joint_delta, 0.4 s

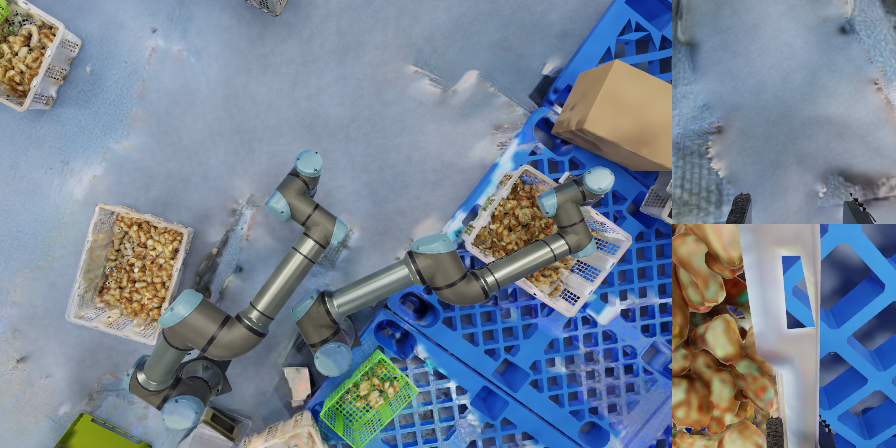R joints 7 -7 7 -102 -114 63, 144 -1203 301, -37 -25 -89, 53 -85 1, 16. L joints 33 -32 41 -71 -99 3, 458 -298 345, -38 32 -87, 81 56 -15, 48. Camera 549 -442 1749, -13 3 -99, -34 -94 1

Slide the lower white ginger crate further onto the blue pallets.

R500500500500500500532 L500500500500500500499
